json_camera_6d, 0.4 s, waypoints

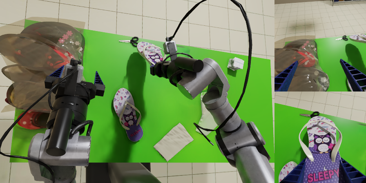R 94 -115 789, -34 -33 88, 94 -21 28, 71. L -188 -69 593, -6 -74 67, 96 15 25, 103. Camera 883, 25 -12 -96
{"right": {"position": [0.094, -0.115, 0.789], "rotation": [-0.094, -0.922, -0.376, 0.937, -0.210, 0.280], "gripper": 0.071}, "left": {"position": [-0.188, -0.069, 0.593], "rotation": [0.283, -0.660, -0.696, 0.958, 0.152, 0.245], "gripper": 0.103}}

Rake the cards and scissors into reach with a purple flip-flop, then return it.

{"right": {"position": [0.047, -0.179, 0.811], "rotation": [-0.095, -0.920, -0.381, 0.939, -0.210, 0.273], "gripper": 0.030}, "left": {"position": [-0.188, -0.069, 0.593], "rotation": [0.283, -0.660, -0.696, 0.958, 0.152, 0.245], "gripper": 0.103}}
